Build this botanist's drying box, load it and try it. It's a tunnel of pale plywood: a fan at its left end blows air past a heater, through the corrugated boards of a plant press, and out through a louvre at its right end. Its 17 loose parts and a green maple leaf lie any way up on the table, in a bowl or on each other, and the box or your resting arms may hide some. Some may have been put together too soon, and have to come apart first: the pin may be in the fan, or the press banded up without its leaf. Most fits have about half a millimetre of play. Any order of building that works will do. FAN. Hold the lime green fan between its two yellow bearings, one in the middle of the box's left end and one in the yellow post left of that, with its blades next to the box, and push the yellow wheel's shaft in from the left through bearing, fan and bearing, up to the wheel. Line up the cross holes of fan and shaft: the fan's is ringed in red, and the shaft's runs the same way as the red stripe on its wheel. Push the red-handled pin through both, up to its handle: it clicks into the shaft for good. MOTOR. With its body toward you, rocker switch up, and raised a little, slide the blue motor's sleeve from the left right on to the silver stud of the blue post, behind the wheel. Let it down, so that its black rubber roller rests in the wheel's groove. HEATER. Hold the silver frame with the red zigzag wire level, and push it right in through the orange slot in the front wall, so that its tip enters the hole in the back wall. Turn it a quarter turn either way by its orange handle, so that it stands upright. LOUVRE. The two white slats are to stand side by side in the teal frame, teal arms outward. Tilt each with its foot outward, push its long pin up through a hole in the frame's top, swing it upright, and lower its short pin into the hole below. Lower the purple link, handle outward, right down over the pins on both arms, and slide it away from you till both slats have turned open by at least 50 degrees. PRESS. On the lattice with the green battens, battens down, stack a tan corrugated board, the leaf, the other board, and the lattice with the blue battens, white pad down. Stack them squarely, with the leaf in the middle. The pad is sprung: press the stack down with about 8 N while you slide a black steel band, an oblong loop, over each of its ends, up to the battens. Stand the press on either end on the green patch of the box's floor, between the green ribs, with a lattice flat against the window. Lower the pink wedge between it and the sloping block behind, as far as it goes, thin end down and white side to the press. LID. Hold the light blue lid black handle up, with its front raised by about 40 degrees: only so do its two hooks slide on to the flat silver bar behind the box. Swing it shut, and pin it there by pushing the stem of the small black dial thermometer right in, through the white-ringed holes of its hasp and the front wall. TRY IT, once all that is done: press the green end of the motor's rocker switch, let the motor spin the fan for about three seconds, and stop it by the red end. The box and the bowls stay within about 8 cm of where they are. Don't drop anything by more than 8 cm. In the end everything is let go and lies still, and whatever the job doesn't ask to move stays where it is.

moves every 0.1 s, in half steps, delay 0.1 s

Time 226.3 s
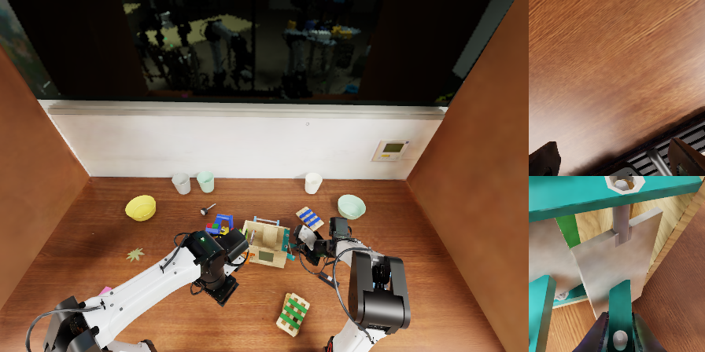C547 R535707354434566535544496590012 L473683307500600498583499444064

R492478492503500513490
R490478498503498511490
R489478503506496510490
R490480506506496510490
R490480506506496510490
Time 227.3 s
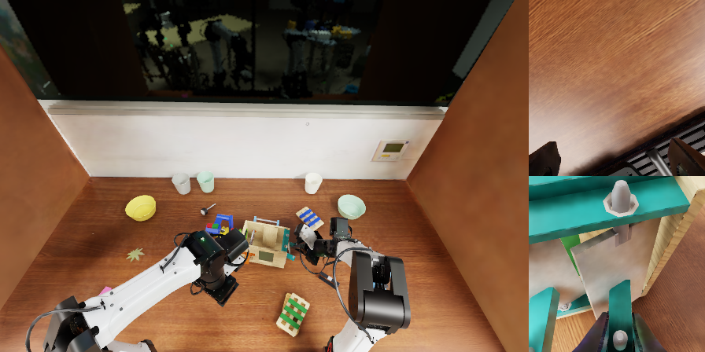C547 R534705354431563536544498590012 L473683307500600498583499444064

R498492501
R498494501
R500496502
hold
hold
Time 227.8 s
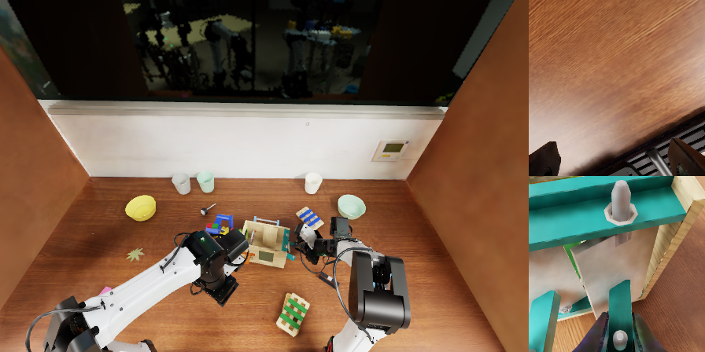C547 R534704355430562535543497590012 L473683307500600498583499444064

hold
R499504498499502504490
R497510495498502508490
R496516491496502509490
R496524484493502513490
R495528480490502514490
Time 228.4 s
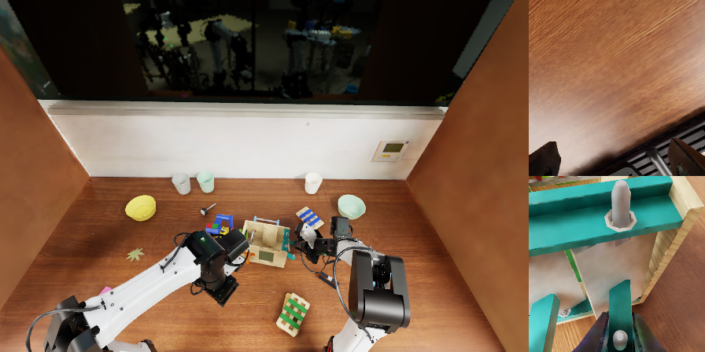C547 R534704355428559536542496590012 L473683307500600498583499444064

R494522484493502513490
R493516486493502511490
R492510490495502511490
R492506492497502512490
R491504494497502512490
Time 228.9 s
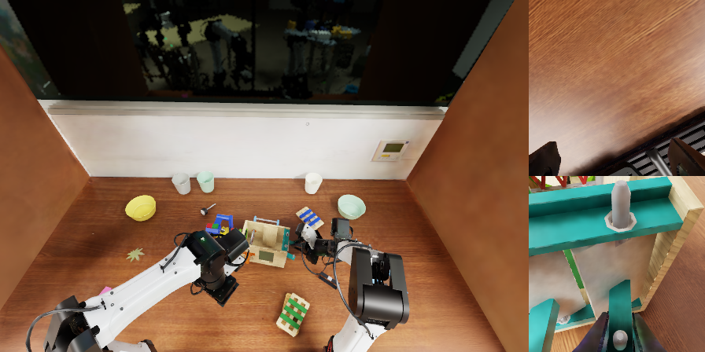C547 R533704356425555537542497591012 L473683307500600498583499444064

R492504492495502511490
R494504490496502509490
R494504490496502509490
R493504488496502507490
R495504488496500507490
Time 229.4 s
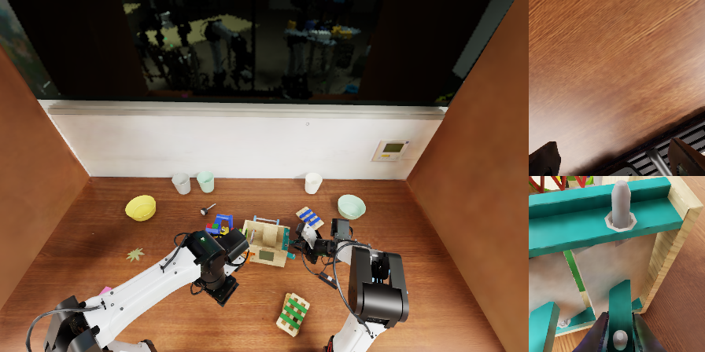C547 R533704356424553538543497590012 L473683307500600498583499444064

R495504488496500507490
R494504490497500505490
R494504490497500505490
R496504491
R496502491
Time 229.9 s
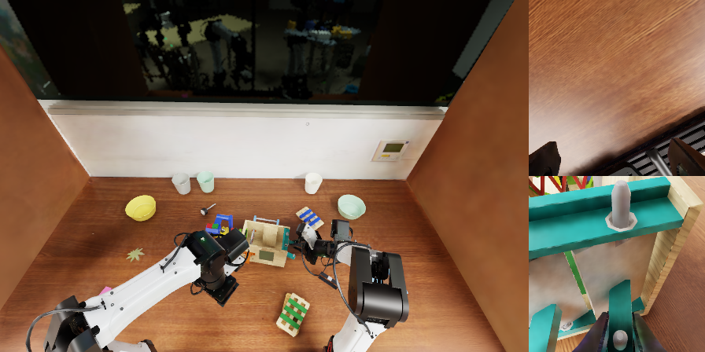C547 R532704356423552538544499590012 L473683307500600498583499444064

R498502493
R498502493
R497502495
R497502495
R499502496
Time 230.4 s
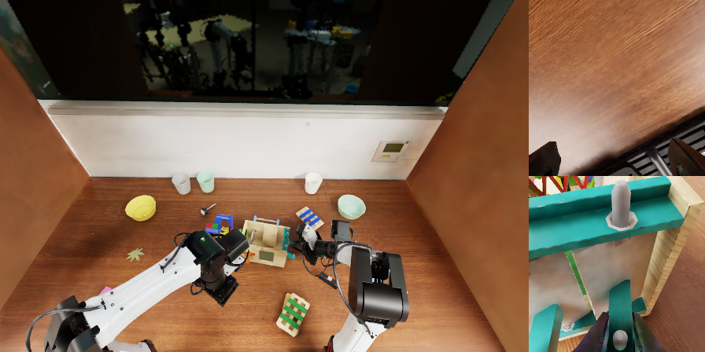C547 R532704356423551538544500590012 L473683307500600498583499444064

hold
R501502502500498498490
R504504507503498497490
R504508507503496497490
R504514507501498496490
R504514507500498494490
R507516506500500492490
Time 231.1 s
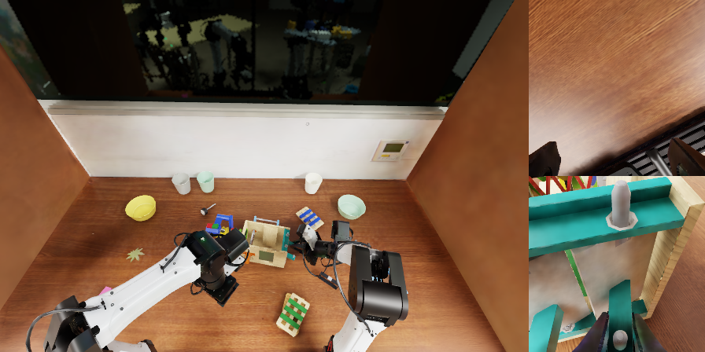C547 R532705355421549537543501591012 L473683307500600498583499444064

R509516506500500492490
R509516506498502491490
R509516506498502491490
R509516506498502491490
R509516506498502491490
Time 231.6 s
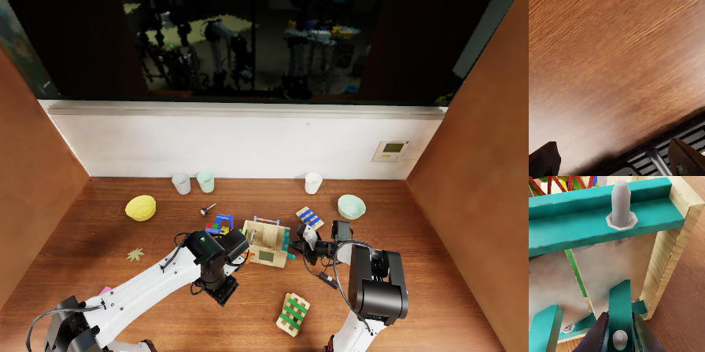C547 R532705355421549536542501591012 L473683307500600498583499444064

R509516506498502491490
R507512506498502491490
R507508506500502492490
R507506506500504494490
R505506505499504496490
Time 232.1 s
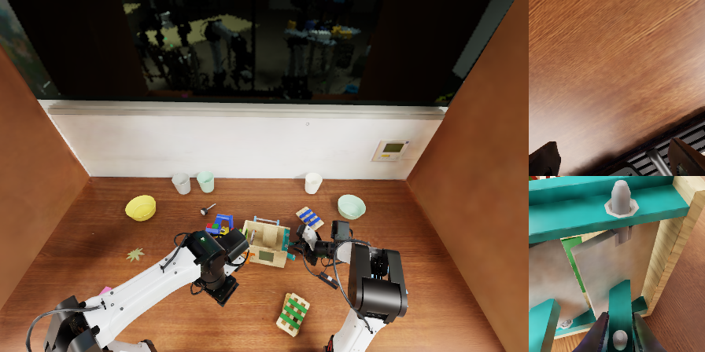C547 R532706355421550536541500591012 L473683307500600498583499444064

R505506503
R505506503
R505506503
R503504503
R503504503
R503504503
R504504501
R504504501
R504502501
R504504501
R504502501499502498526
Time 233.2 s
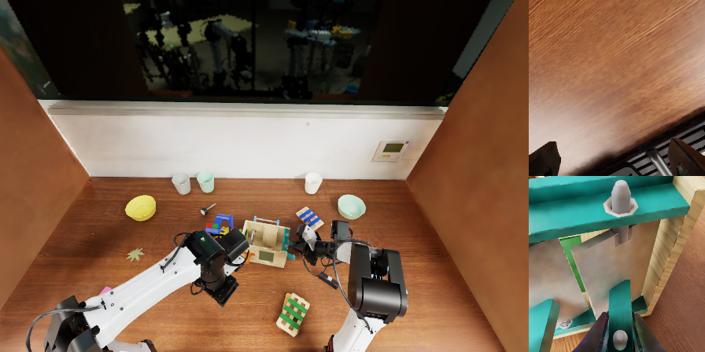C547 R532706355422551536542500591012 L473683307500600498583499444064

R502502500499502498526
R498498500500500500518
R492488498504494507500
R488486497504494509500
R488486497504494509500
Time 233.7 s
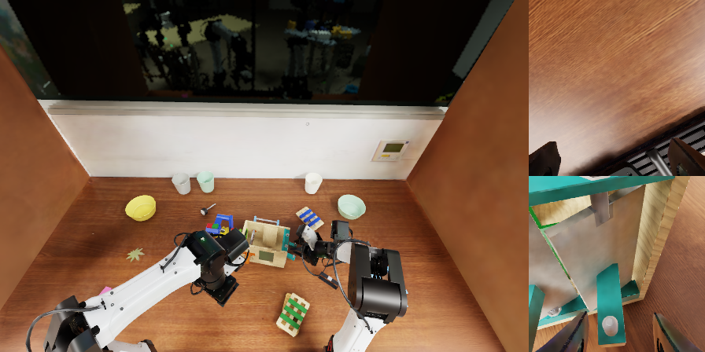C547 R534708356426556537545500589036 L473683307500600498583499444064

R490488498504494507500
R492490498503496505500
R496494499
R498496500
hold
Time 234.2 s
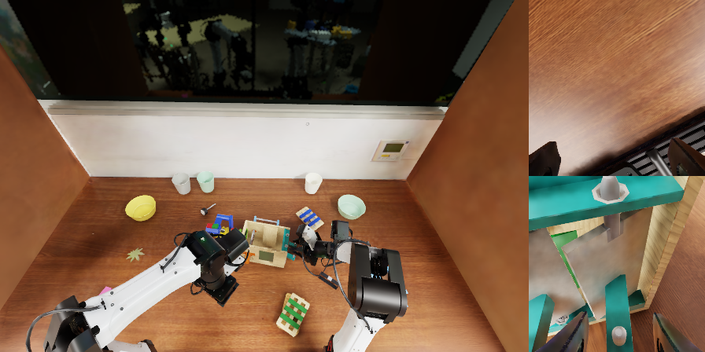C547 R533707356423553536543501590036 L473683307500600498583499444064

hold
hold
R513478499506500500500
R523458500510498501500
R544448499511502499500
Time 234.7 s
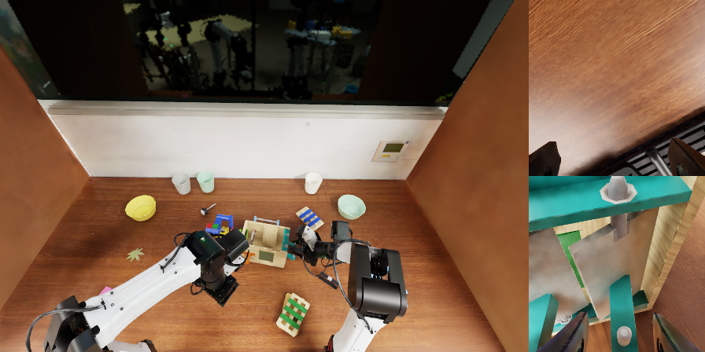C547 R533707354422553534542504591036 L473683307500600498583499444064

R564442506516506496500
R579462514513510491506
R584486517507514489506
R577500520503514488500
R581506521501516488507
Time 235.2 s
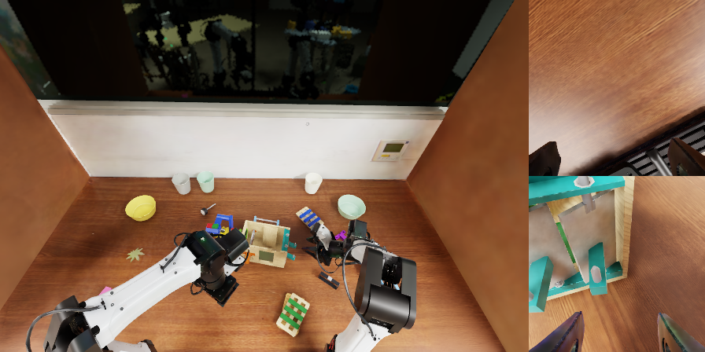C547 R546701355426553541548500588042 L473683307500600498583499444064

R587510522500518485507
R591508523500520485500
R592504526498522485505
R593506524495524486505
R591506523495524488500
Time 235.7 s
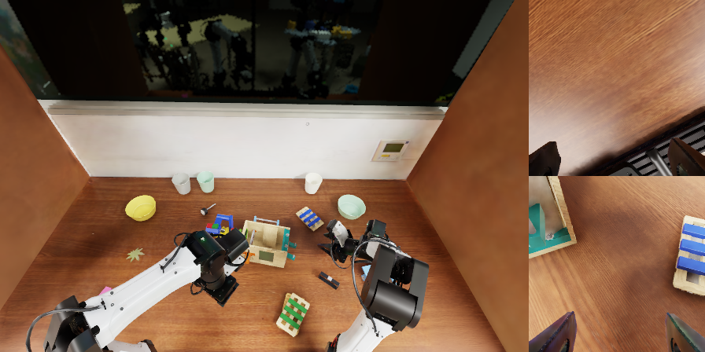C547 R562701359435557550559496581051 L473683307500600498583499444064

R592508521493526488500
R593508522492526490500
R592508519492526490500
R596506520492526490500
R595506522492528490500
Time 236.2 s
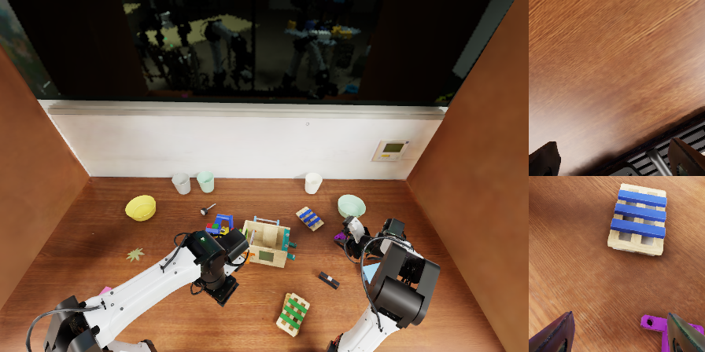C547 R579701364447561559569492572052 L473683307500600498583499444064

R592504521494526490500
R586506518494526492500
R582506519494524490500
R561506513496518493500
R529520501490512498500
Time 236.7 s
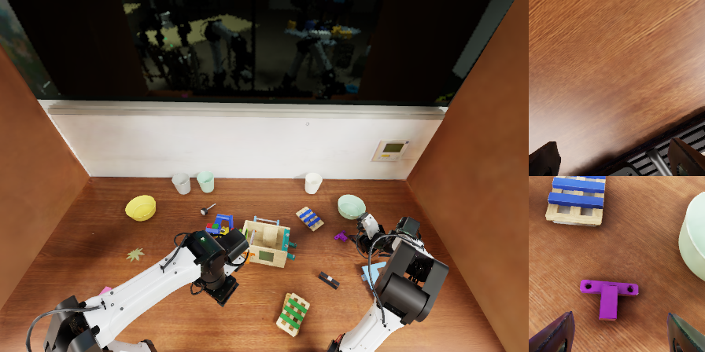C547 R595701368459564565578488562052 L473683307500600498583499444064

R504530493489508503500
R496536491486506505500
R491536487486504505500
R489538485486504505500
R486538482486504505500
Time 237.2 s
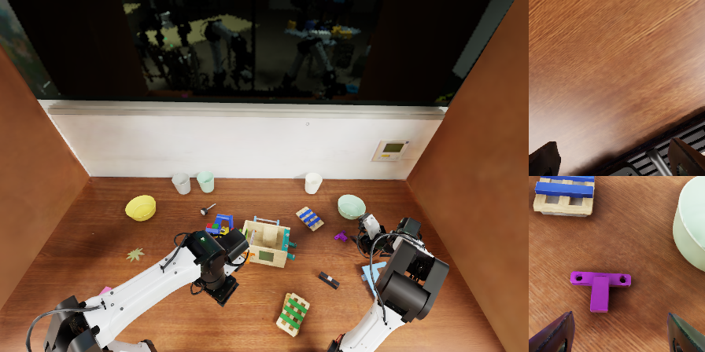C547 R595704368459566564579490561052 L473683307500600498583499444064

R484538483486504505500
R487538486486504505500
R491538487486504505500
R493540488486504505500
R493534488489504503500
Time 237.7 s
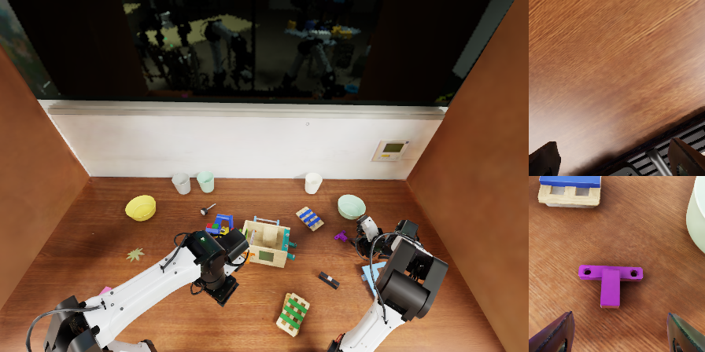C547 R594707366458567561579494561052 L473683307500600498583499444064

R492528490489504503500
R494522490491504502500
R494520492491504502500
R494520492491502502500
R494520492491502502500
R494518492491502502500
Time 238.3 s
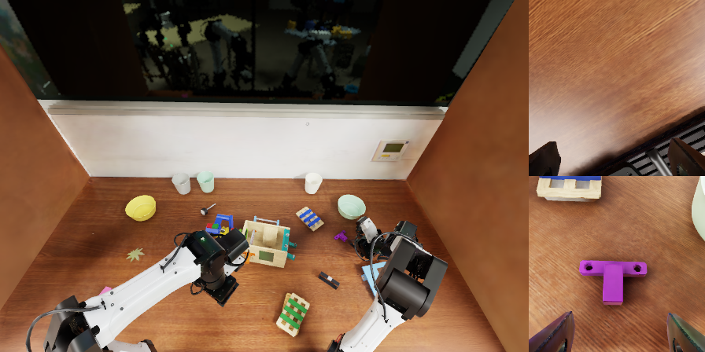C547 R594709366459568560580495560052 L473683307500600498583499444064

R496512493493502502500
R497506495
R499504498
R499502498
R495508511
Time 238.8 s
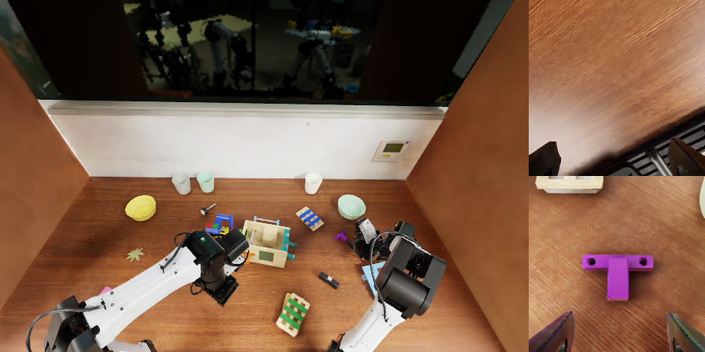C547 R594711365459570559580497560052 L473683307500600498583499444064

R492512525500500498500
R488518530
R491516529500500498500
R494514523
R499512520499502498500
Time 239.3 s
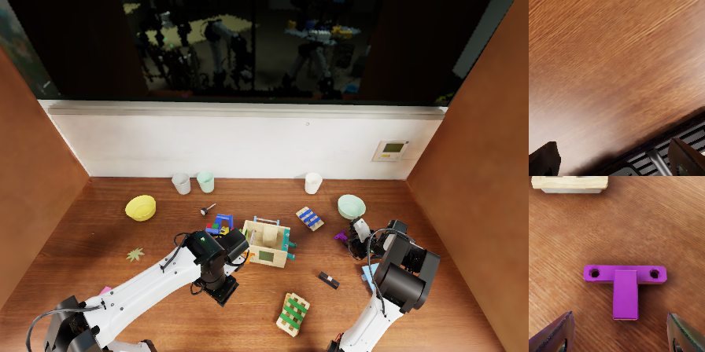C547 R590715368458571557580499561052 L473683307500600498583499444064

R501504519
R503500519
R503500521
R501504519502500499500
R497506518
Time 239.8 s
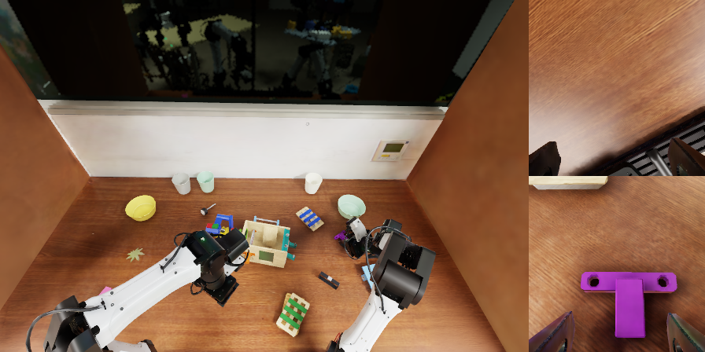C547 R588718369458572556580500560052 L473683307500600498583499444064

R502500517
R506494516
R509494515
R509494515
R507494512
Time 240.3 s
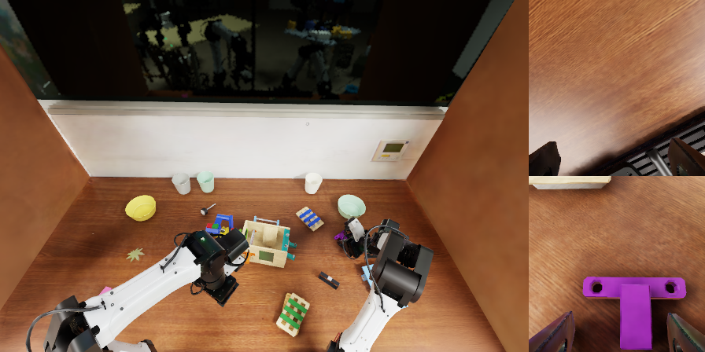C547 R587719370457572555580501560052 L473683307500600498583499444064

R506494510
R504494507
R505494505
R503494503
R501494502
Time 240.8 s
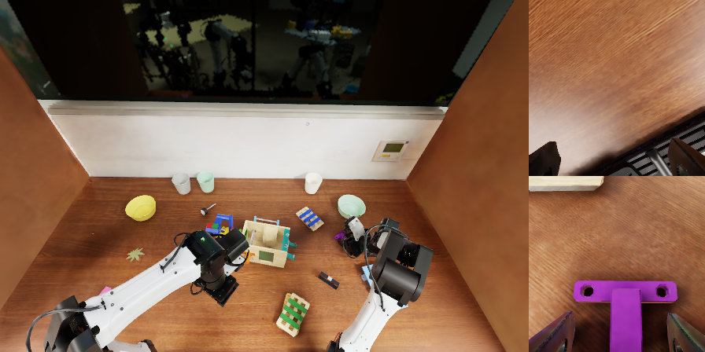C547 R588719371458572556580500560052 L473683307500600498583499444064

R501496502
R501496502
R502496500
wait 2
R500498500500500500460
R500498500500500500460
R500498500500500500479
R500498500500500500495
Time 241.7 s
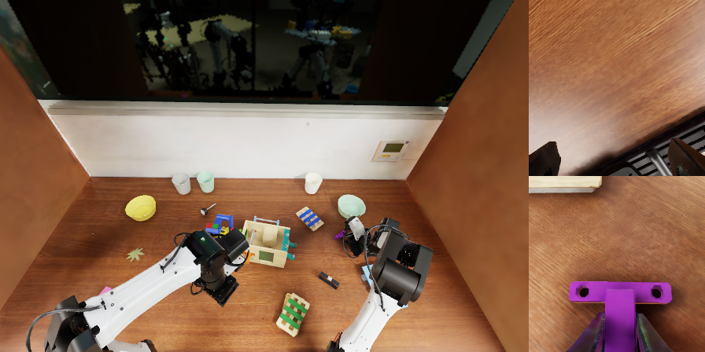C547 R588719372458572556580500560016 L473683307500600498583499444064

R500498500500500500495
R500498500500500500495
R500498500500500500505
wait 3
R501470502503500497500
R500440506507498496500
R485420500509492496500
R473404501514484495500
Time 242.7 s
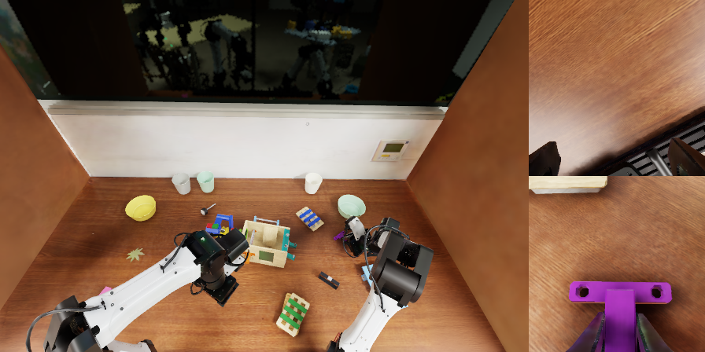C547 R588717370458572554580502560016 L473683307500600498583499444064

R452422488511476497500
R433444472509470498500
R424462460506468500500
R418464456506466500500
R414462455508464502500
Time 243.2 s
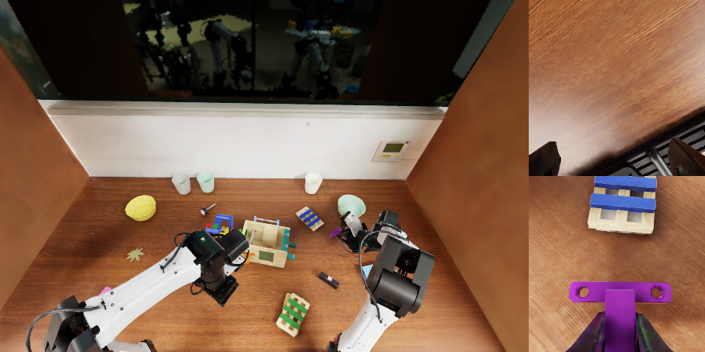C547 R577705365450572548570500572016 L473683307500600498583499444064

R419462461510466501500
R421458463510464501500
R418458458508462500500
R425460464510464501500
R422442474517460496500
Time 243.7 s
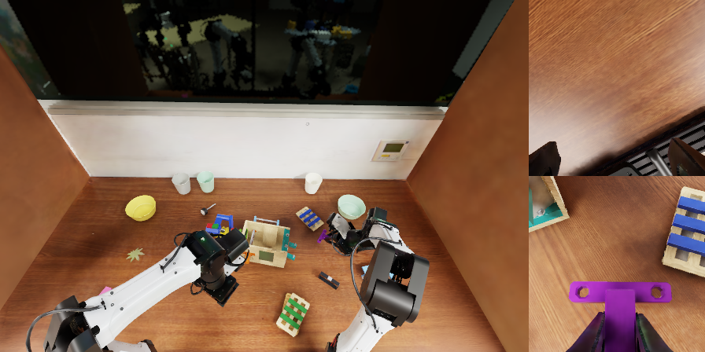C547 R563699359442572538554499584016 L473683307500600498583499444064

R415426478520456495500
R413424478522456495500
R421428480522460495500
R436446477517468498500
R443456479513472499500
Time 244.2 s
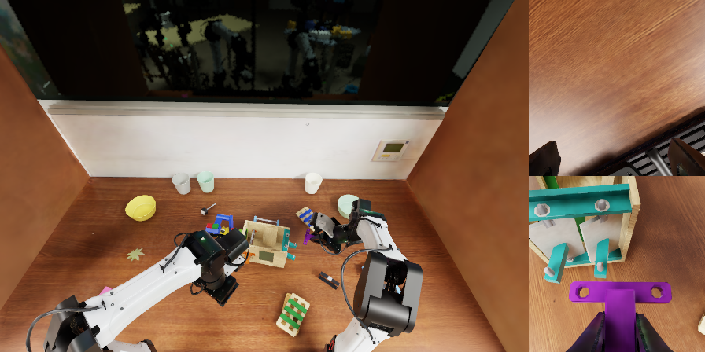C547 R547688354435572525530493595016 L473683307500600498583499444064

R448460478510476501500
R464466487508482502500
R478490488503490503500
R490510491499496504500
R491522487495496505500
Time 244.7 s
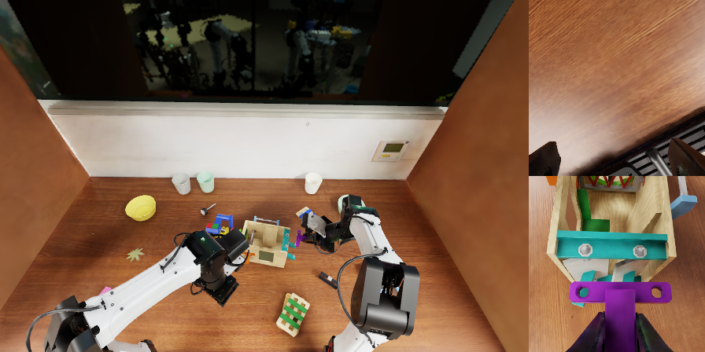C547 R540684351433572519519492598016 L473683307500600498583499444064

R490530483490496506500
R488536481488496505500
R489538479488498505500
R489536479488498505500
R490532481490498506500
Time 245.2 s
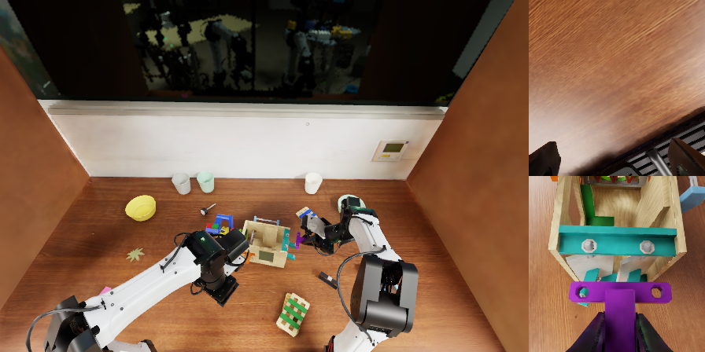C547 R540687350433572517518494598016 L473683307500600498583499444064

R491534485490498506500
R491534487490498506500
R491530487490498506500
R491524487492498506500
R491518487493498504500
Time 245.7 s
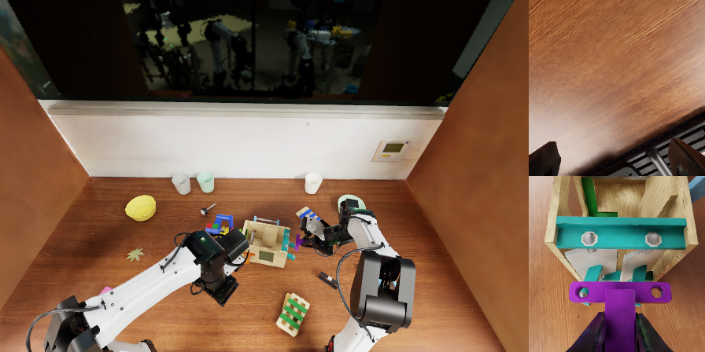C547 R540690350432572515518497598016 L473683307500600498583499444064

R491516487495498505500
R491516487495498505500
R491516487495498505500
R492514490495498505500
R494508492
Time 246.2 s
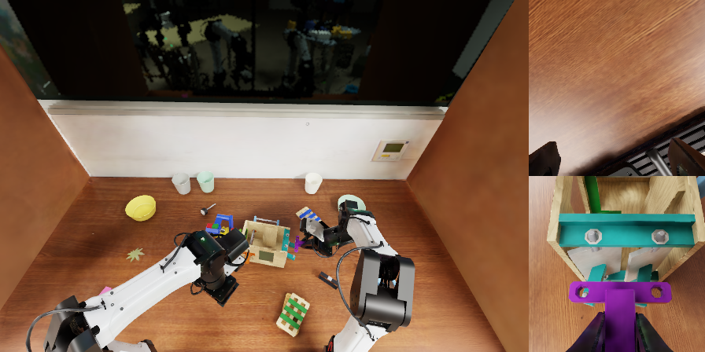C547 R539691349432572513518499598016 L473683307500600498583499444064

R495502497
R497500497
hold
hold
hold
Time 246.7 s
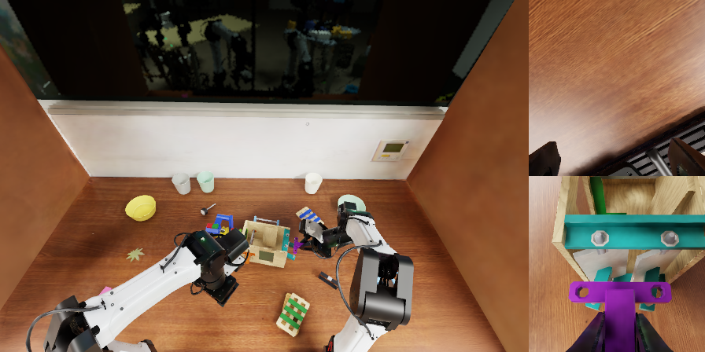C547 R539692348430571512517501599016 L473683307500600498583499444064

hold
R502506499499502496500
R503514497498502491500
R503520497497502489500
R505520497496502484500
R507514498495504486500
R507516498495504486500
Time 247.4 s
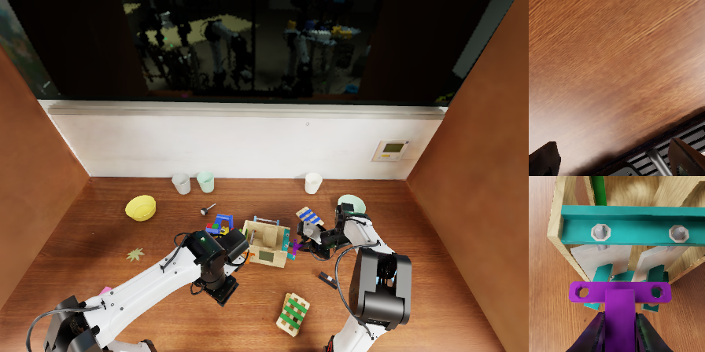C547 R538695348433574511516500599016 L473683307500600498583499444064

R506516500495504486500
R506518500495504486500
R506514501497504489500
R508512502499504489500
R508508502498504491500
